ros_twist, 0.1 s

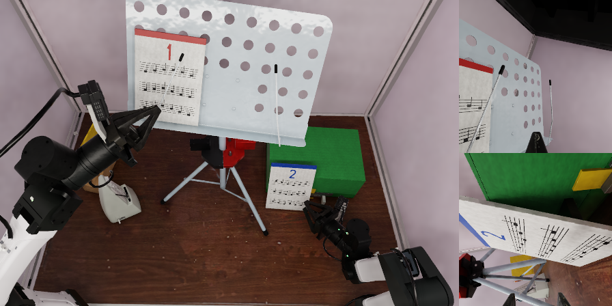R 314 -260 104, 78 60 -19, -19 -6 -98, 34. L 267 121 623, 53 -79 32, -84 -44 30, 0. Camera -123 -12 1113, 53 0 -85, 1 -100 1

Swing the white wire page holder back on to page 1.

right_twist: {linear: {x: 0.000, y: 0.000, z: 0.000}, angular: {x: 0.00, y: 0.03, z: -0.01}}
right_gripper: {position: 0.035}
left_twist: {linear: {x: 0.076, y: -0.090, z: 0.044}, angular: {x: -0.02, y: -0.02, z: -0.04}}
left_gripper: {position: 0.000}
